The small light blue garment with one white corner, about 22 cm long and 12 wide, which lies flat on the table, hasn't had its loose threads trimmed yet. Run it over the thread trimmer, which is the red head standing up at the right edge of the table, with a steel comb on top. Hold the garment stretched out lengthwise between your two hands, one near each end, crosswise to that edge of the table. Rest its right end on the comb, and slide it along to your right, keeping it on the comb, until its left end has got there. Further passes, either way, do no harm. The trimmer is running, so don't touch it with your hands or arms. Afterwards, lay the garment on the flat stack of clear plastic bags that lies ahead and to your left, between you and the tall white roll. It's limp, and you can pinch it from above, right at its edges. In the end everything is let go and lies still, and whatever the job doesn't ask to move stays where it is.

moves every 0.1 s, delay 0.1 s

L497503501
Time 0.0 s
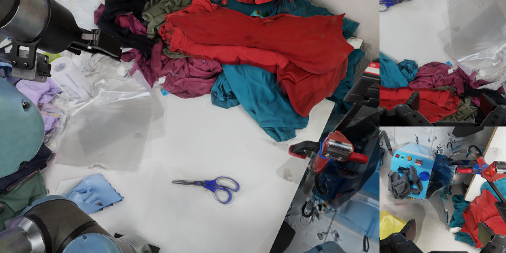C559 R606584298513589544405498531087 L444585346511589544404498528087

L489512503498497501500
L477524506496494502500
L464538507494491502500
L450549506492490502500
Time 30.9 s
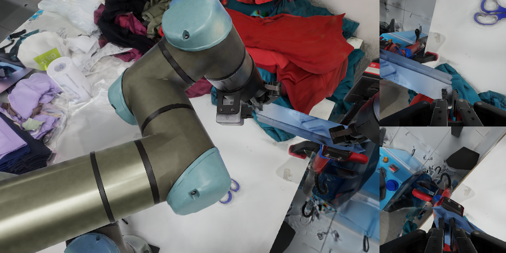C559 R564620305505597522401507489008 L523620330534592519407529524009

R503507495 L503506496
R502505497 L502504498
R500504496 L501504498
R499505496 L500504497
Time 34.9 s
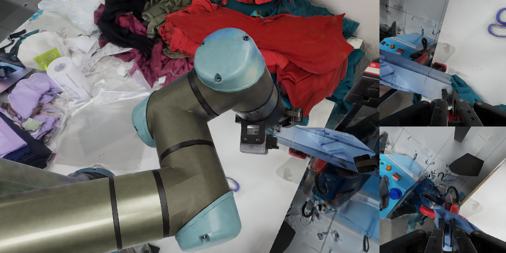C559 R574626294505597522401507489008 L532627319534592519407529524009

R512500492 L512500493
R512500492 L514500493
R514500492 L516500492
R512500493 L513499494
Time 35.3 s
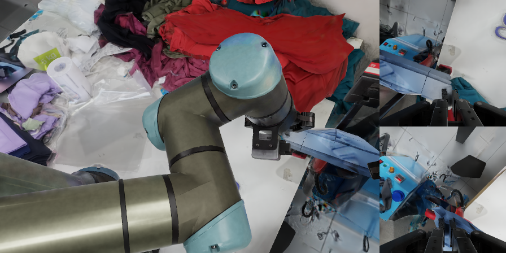C559 R578626292505597522401507489008 L536627316534592519407529524009

R512500493 L512499493
R512501492 L513499493
R514501492 L515500492
R512500493 L513500493
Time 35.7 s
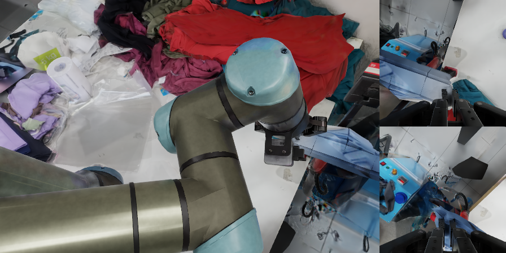C559 R583626289505597522401507489008 L541627313534592519407529524009

R511500493 L513500493
R512499492 L513499492
R513499491 L514499492
R511500493 L511499493
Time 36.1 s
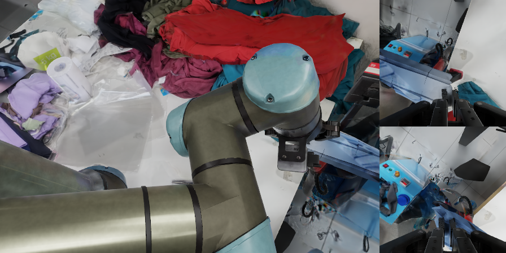C559 R587626286504597522401507489008 L546627310534592519407529524009

R509499494 L510500494
R509500494 L510499494
R509499493 L510500494
R509499494 L509499494
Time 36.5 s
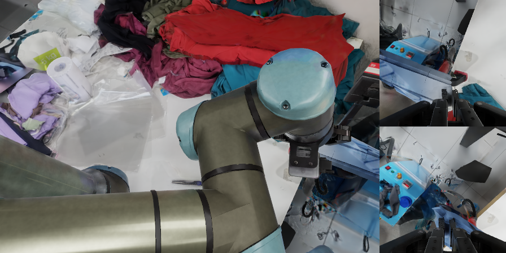C559 R591626284504597522401507489008 L549626308534592519407529524009

R507499495 L508500495
R507499496 L507499496
R506499496 L507500496
R506499496 L507499496
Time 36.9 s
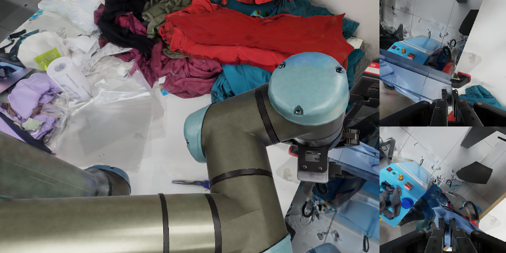C559 R593626282504597522401507489008 L552626306534592519407529524009

R505499497 L506500496
R505499497 L505500497
R504499497 L505500497
R504499497 L505499498
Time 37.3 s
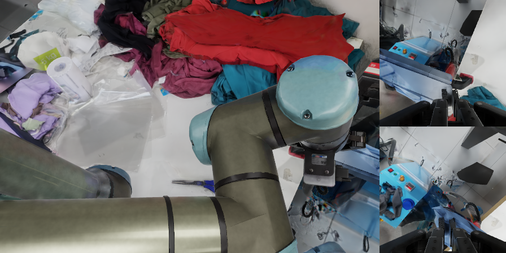C559 R595626280504597522401507489008 L554626305534592519407529524009

R504499498 L504500498
R504499499 L503500498
R503498499 L503500498
R502499499 L503499499
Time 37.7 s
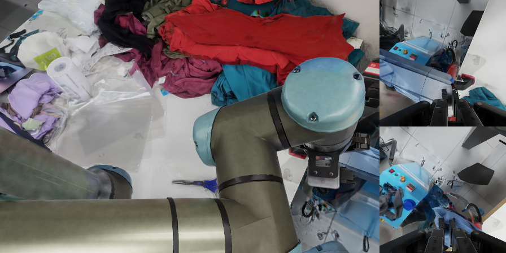C559 R596626280505597522401507489008 L555626304534592519407529524009

R502499499 L503500499
R503500499 L503500499
R503500498 L503500498
R503499498 L503499498
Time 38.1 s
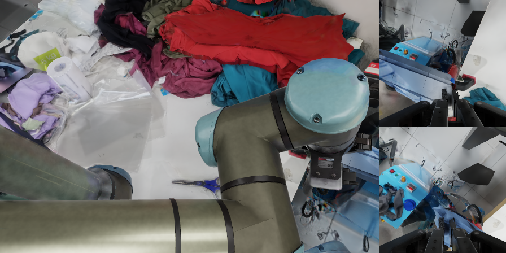C559 R597626279505597522401507489008 L555626304534592519407529524009

R502499498 L503500498
R502499499 L503500499
R503499499 L503500499
R503499499 L504499499
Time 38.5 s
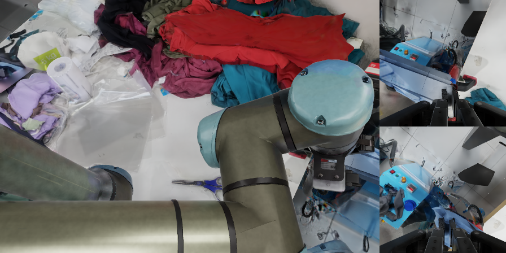C559 R598626278504597522401507489008 L556626303534592519407529524009

R503499498 L504500498
R502500499 L503500499
hold
hold
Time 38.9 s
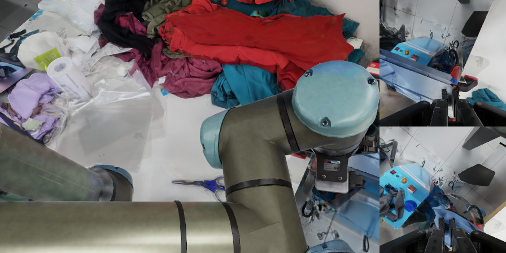C559 R599626278504597522401507489008 L557626302534592519407529524009

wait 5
R498492498 L498492498
R497484496 L496484496
R490471496 L490471495
R484465497 L484465496
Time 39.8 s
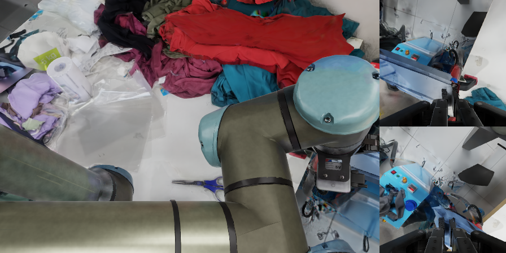C559 R598622277504597522401507489008 L556623302533592519407529524009

R481474501 L482474501
R484489503 L484488504
R485499506 L485498507
R486498506 L485499506
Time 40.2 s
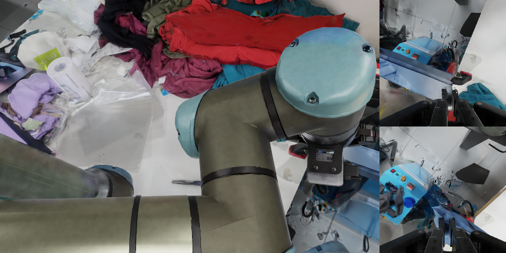C559 R592614278504597522401507489008 L551615302534592519407529524009

R485499506 L484499506
R485498506 L485499506
R486498506 L485498506
R486499506 L485499507
